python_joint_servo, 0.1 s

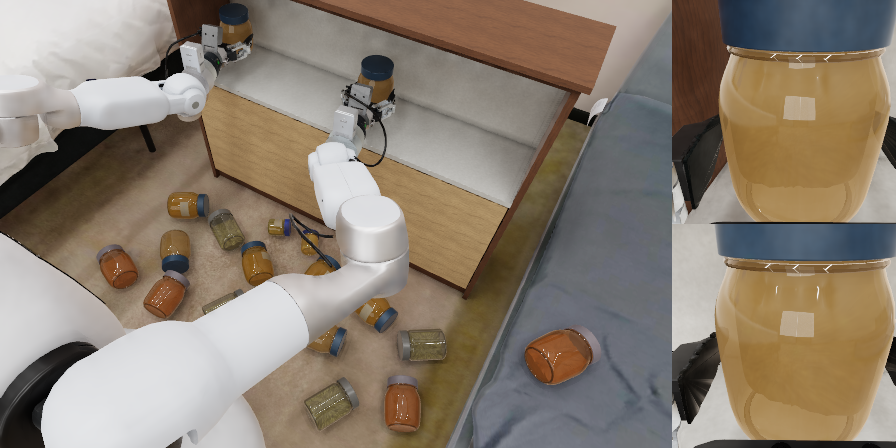R joints 16 74 -78 55 92 25 32, 864 -42 508, 99 16 -1, 16 -99 1, 87. L joints -7 -55 57 -49 -82 -20 -28, 876 392 504, 98 22 -1, 22 -98 -1, 86. Camera 6 -415 1171, 53 29 -80, 51 -86 3
right.servo_j([0.277, 1.297, -1.369, 0.952, 1.597, 0.435, 0.553])
right.gripper.move(0.087)
left.servo_j([-0.115, -0.960, 1.001, -0.851, -1.426, -0.341, -0.486])
left.gripper.move(0.086)

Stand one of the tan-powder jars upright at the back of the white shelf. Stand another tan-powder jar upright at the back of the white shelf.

right.servo_j([0.256, 1.348, -1.348, 0.848, 1.611, 0.424, 0.505])
right.gripper.move(0.066)
left.servo_j([-0.107, -0.979, 0.976, -0.814, -1.419, -0.337, -0.467])
left.gripper.move(0.066)
